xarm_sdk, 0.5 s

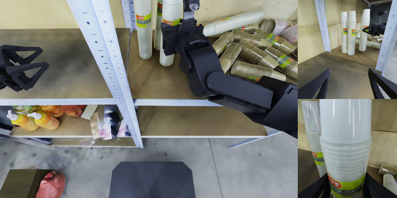R 610 -40 171, 95 32 -4, 32 -95 4, 46. L 497 326 144, 57 -82 1, -82 -57 0, 67. Base. Camera 217 23 406, 49 0 -87, 0 -100 0
right.set_servo_cartesian([610.1, -40.5, 170.8, 133.7, -86.9, 64.9])
right.set_gripper_position(390)
left.set_servo_cartesian([496.8, 325.7, 144.1, -29.7, -89.4, 154.6])
left.set_gripper_position(574)
base.move(0.0, 0.0, 0.0)

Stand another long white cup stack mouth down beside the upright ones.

right.set_servo_cartesian([613.7, -43.1, 172.5, 131.1, -86.9, 66.9])
right.set_gripper_position(332)
left.set_servo_cartesian([496.8, 325.6, 143.8, -19.7, -89.5, 144.6])
left.set_gripper_position(580)
